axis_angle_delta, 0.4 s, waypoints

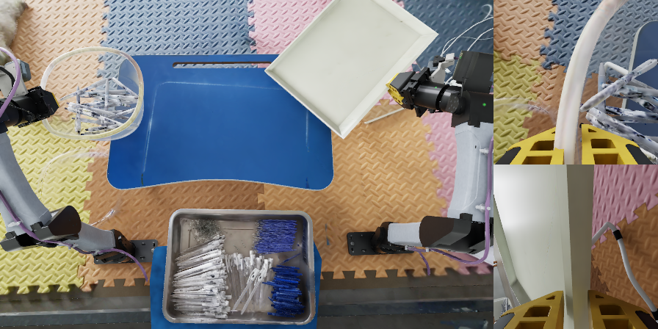R 378 -369 87, 57 52 -64, -41 -49 -77, 12. L 355 472 126, 55 -4 -83, 20 -96 19, 5. Camera -1 -11 833, 25 2 -97, -3 -100 -3

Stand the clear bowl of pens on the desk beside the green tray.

right position: -2.0 10.0 -2.2; rotation: 0.04 0.22 0.97 28.1; gripper: 0.0
left position: 1.0 -9.7 0.0; rotation: 0.39 -0.16 -0.91 4.9; gripper: 0.0
